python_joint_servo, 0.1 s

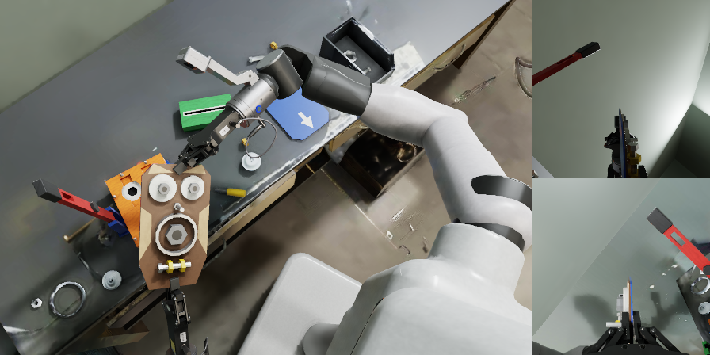R joints 18 46 -14 -91 81 51 48, 442 -114 295, 21 98 2, 62 -12 -78, 4. L joints 12 25 21 -93 -81 12 -58, 367 51 209, 47 -72 51, -63 13 77, 29. Camera 193 22 965, 16 -28 -95, -87 -49 0
right.servo_j([0.313, 0.811, -0.242, -1.589, 1.411, 0.888, 0.844])
right.gripper.move(0.004)
left.servo_j([0.209, 0.429, 0.362, -1.628, -1.407, 0.216, -1.021])
left.gripper.move(0.029)

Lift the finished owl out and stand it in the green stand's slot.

right.gripper.move(0.000)
left.servo_j([0.224, 0.442, 0.354, -1.618, -1.408, 0.212, -1.051])
left.gripper.move(0.030)
